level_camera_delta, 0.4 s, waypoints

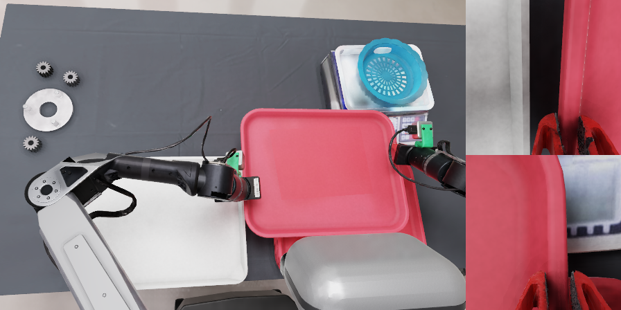R 569 835 280, -2 81 59, 100 0 4, 10. L 136 837 144, 39 92 9, 92 -40 4, 9. Camera 1010, 12 95 28, 99 -13 0

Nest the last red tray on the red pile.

R599542406500500500490 L601542406499500499491
